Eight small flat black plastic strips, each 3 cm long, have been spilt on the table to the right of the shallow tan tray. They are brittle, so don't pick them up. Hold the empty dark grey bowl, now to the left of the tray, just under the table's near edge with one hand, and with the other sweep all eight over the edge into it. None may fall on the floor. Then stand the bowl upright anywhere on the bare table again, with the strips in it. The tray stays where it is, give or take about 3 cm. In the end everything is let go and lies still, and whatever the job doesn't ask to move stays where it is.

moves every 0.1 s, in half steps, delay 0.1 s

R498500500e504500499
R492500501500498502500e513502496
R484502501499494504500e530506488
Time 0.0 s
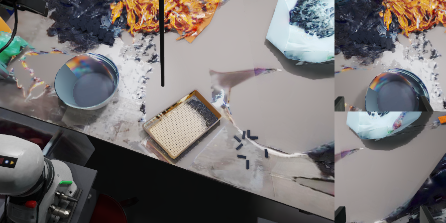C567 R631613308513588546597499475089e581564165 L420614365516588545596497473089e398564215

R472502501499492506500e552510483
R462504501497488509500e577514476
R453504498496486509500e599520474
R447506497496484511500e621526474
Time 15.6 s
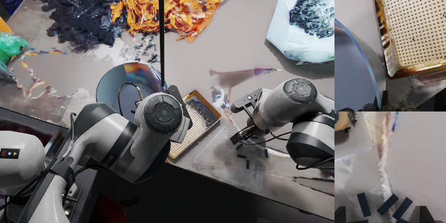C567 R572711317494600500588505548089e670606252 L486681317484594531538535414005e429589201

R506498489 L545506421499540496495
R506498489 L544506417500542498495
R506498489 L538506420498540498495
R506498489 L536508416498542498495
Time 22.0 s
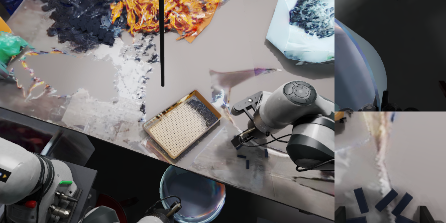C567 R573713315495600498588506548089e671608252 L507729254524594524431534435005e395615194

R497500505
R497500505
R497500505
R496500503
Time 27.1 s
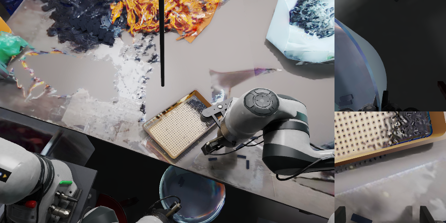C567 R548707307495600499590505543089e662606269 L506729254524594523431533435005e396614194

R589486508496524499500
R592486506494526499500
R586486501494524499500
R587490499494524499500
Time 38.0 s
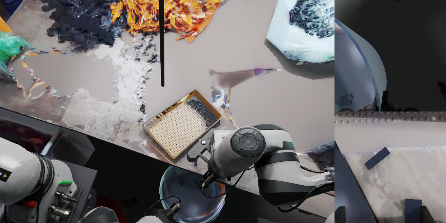C567 R539714283495600497568506573089e655606278 L507729254524594523432534435005e396614194

R455500441500456498500
R453500433500460498500
R453498429500462498500
R478472457500486498500e477504520
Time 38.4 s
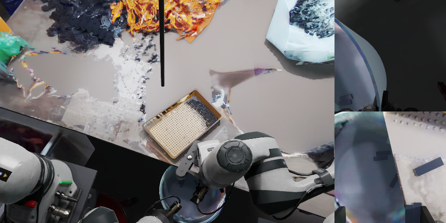C567 R531714274495600496552506585089e648607285 L507729254524594523432533435005e396613194

R501446486499512496500e512490488
R532440521499534496500
R553442535497544494500
R572460538495550495500 L518502497
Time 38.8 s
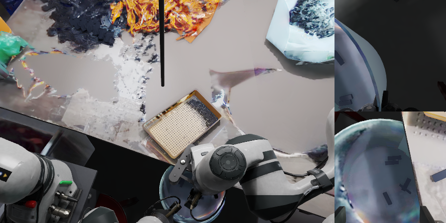C567 R527709273495600497556505583089e646607287 L506729254524594523432533435005e397613194

R580474537495552495500 L533502490
R581484530495552495500 L548500485
R580486526495552495500 L561500479
R577488523495550495500 L554500482
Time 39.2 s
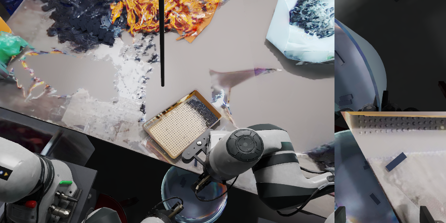C567 R536707282494600497575506566089e655606277 L509729253523594524431533436005e399613194

R577488521495550495500 L538502487e526510497
R577488519495550495500 L523502492e514508498
R576488517495552495500 L513504494
R575488513493552497500 L509502492
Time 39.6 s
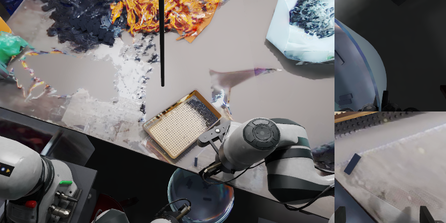C567 R545707288494600498590506544089e663606268 L514729252524594523431533436005e403613194

R577488511493552497500 L507502493
R576488507493552497500 L507502493
R574488505493552497500 L507502493
R573492501494550499500 L507502493
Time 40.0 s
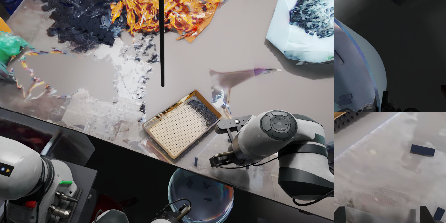C567 R555707293494600499598506519089e668605257 L514729252524594523431533436005e403613193

R567496498494548499500 L507502493
R553498490496536499500 L505502495
R534508484496532499500 L504502497
R518518478496528499500 L502502500
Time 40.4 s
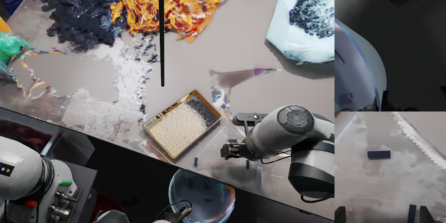C567 R564707296494600499600506496089e672604248 L514729251524594523431533436005e403613193

R509522480496526499500
R505522483498522498500
R504518487498516498500e497490505
R502516489500510498500e496490509
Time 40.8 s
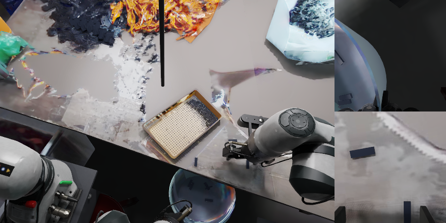C567 R565710295494600498598506483089e672605247 L515729251524594523432534435005e403613193

R503516493
R503518495
R506516497 L498502498
R506512499 L498502498
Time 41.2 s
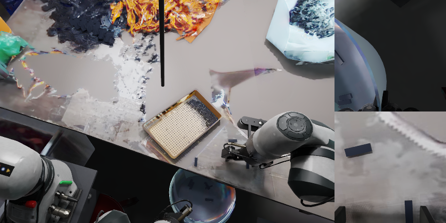C567 R565712294494600498598506480089e672605248 L515729251524594524432534435005e403614193

R506506499 L497502496
R506502499 L497500496
R504500499 L497500496e504490499
R504500499 L497500496
R504500499 L497500496
R506500499 L497500496
R506500499 L497500496
R506500499 L497500496
R504500499 L497500496
R504500499 L497500496
L497500496
hold
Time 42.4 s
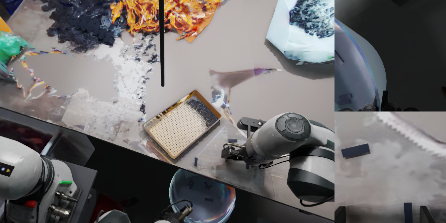C567 R565714294494600498598505480089e672605248 L515729251524594524432534435005e403614193

hold
hold
hold
hold
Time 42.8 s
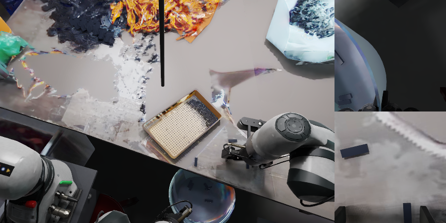C567 R566714294495600498598505480089e671605249 L515729251524594523431533435005e404613193

hold
hold
hold
hold
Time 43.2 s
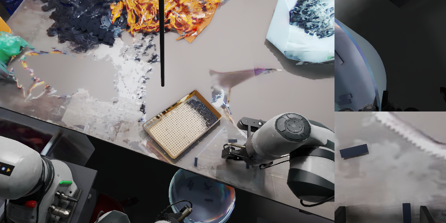C567 R566714294495600498598505480089e671604249 L515729251524594523432533435005e404612193

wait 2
R491500494500484500500
R480500489500470502500
R473500487500456502500
R471500483502448502500
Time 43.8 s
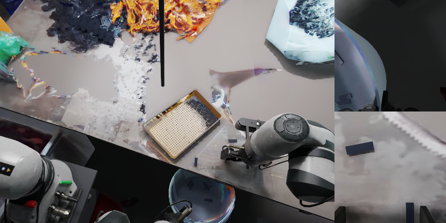C567 R564714294495600498599505487089e671604250 L515729251524594523432533435005e404613193

R466502480502444500500
R464502478502444500500
R461502473502444500500
R458502471500442500500
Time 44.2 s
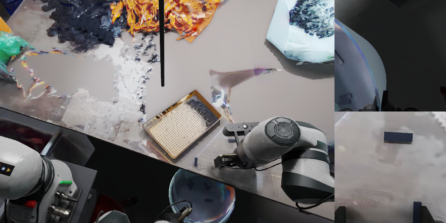C567 R558714291495600498599505511089e668604257 L515729251524594523431533435005e404613193

R458502469500442500500
R456502467500442500500
R457502465500444500500
R457502463500444500500
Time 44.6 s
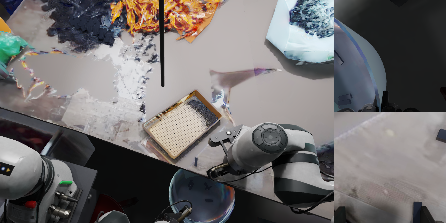C567 R551714286495600497592506538089e664604265 L515729251524594523431533435005e404613193

R456502459500452500500
R454502457500460500500
R450502450500466500500
R449502444500468498500e454518559
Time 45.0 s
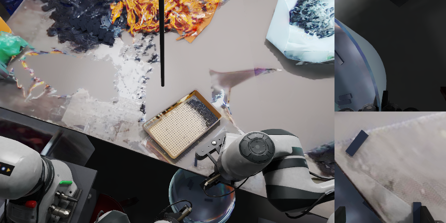C567 R543714280495600497582506557089e658604273 L515729251524594523431533435005e404613193

R448502438500468498500e450522562
R448502434500470498500
R468478467500486498500
R486450501500502498500
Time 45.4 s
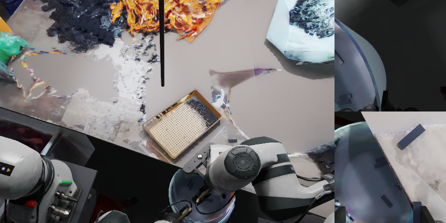C567 R536714272496600496574506567089e651604281 L515729251524594523431533435005e404613193

R501450518498510500500
R518456545498516500500
R534468563496520499500
R535476559496516499500
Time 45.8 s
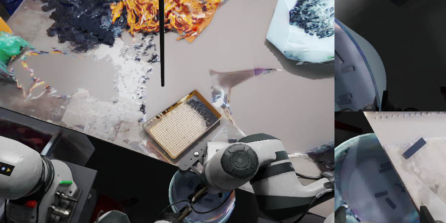C567 R533708274496600498575505566089e650603282 L515729251524594523431533435005e404612193

R539484568496516499500 L489500504
R543490571496516499500 L475500509
R537494560496512499500 L473500509
R544494565496512499500 L463500509
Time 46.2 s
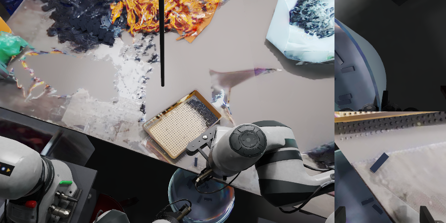C567 R538706285495600498582505557089e655602276 L513729252524594524431533435005e404612194

R549494568496514499500 L457500510
R545494561496512499500 L461500509
R552494564496512499500 L459500509
R558494565494514501500 L461500509
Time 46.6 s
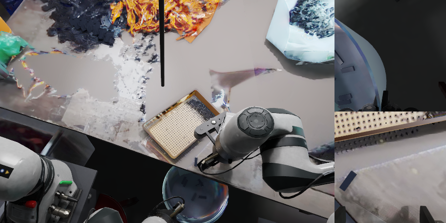C567 R543706295496600499587504550089e659602272 L508729254523594524431533435005e400611194

R555494557494512501500 L465500506
R559498556494512501500 L476500504
R556502551496512501500 L486500501
R553504545496510501500 L494500499
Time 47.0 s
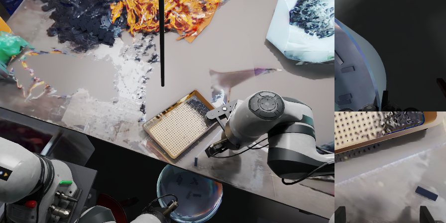C567 R551706305496600499591504542089e662602268 L504729255523594524431533435005e397610194

R545504535494508501500
R530516519494508503500
R519524505494508503500
R509530496494508503500
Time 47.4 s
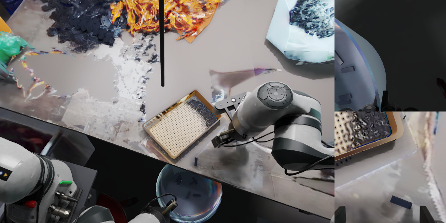C567 R557706311496600500593503537089e664602265 L503729255524594523431533435005e397609194

R503530495496508503500
R500526500498508502500
R496524503
R495524505
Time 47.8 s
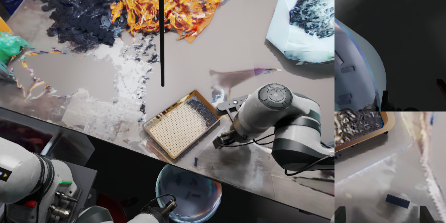C567 R558710310497600498594504533089e664603265 L503729255524594523431533435005e396609195

R493526505
R493524505
R493518505
R493512505
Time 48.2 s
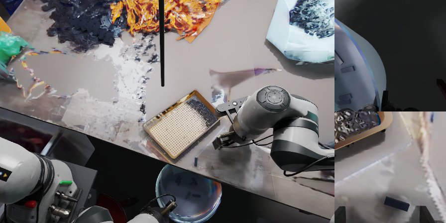C567 R558712310497600498595504532089e664604265 L503729255524594523431533435005e396609195

R493510505
R493508505
R493508505
R492508503
R492508503
R492508503
R492508503
R492508503
R492508503
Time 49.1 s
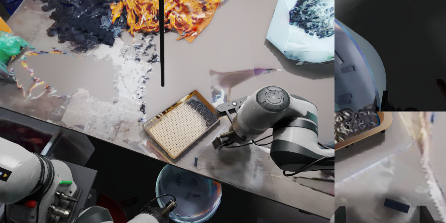C567 R558713310497600498595504532089e664604266 L503729255524594523431533435005e396609195

R494506503
R496504503
hold
hold
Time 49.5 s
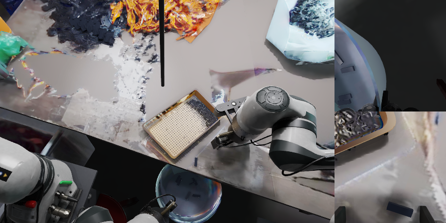C567 R557714311495600498595505532089e664606266 L503729255524594523431533435005e396609195

hold
R504500499
R504500499
R504500499
R504500499
R504500499
R504500499
R504500499
R504500499
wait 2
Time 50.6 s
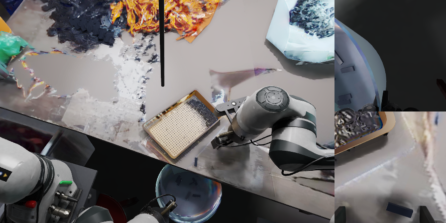C567 R557714311495600498595505532089e664607266 L503729255524594523431533435005e396609195

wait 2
R487498494500490502500
R471498487500480502500
R455498478500478502500
R444498471500480500500
